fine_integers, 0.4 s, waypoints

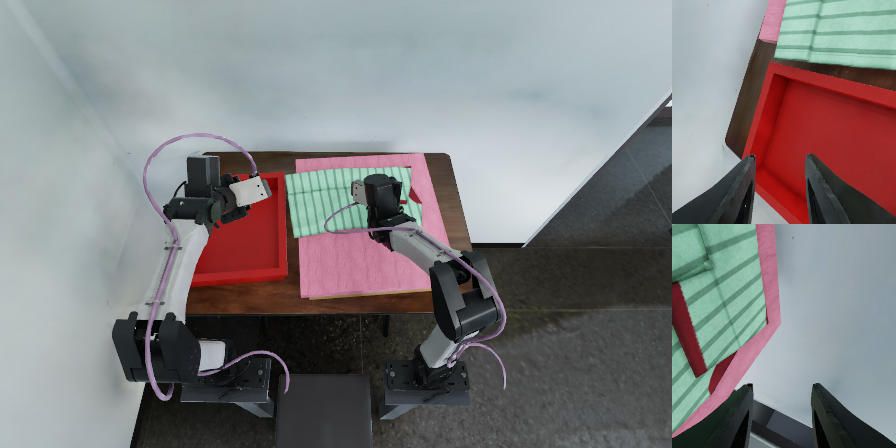R 457 -166 213, 87 -27 -41, 43 1 90, 33. L 371 215 278, 70 -20 -69, -70 -38 -60, 30. Camera -169 -3 1009, 53 -1 -85, 1 -100 2
45709,-16593,21270,15754,13380,7229,3329,37083,21456,27820,-21544,15672,-10736,2958

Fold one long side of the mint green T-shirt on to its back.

40968,-17381,18967,18627,16506,4813,3414,32212,22762,27430,-24597,14539,-11317,2972
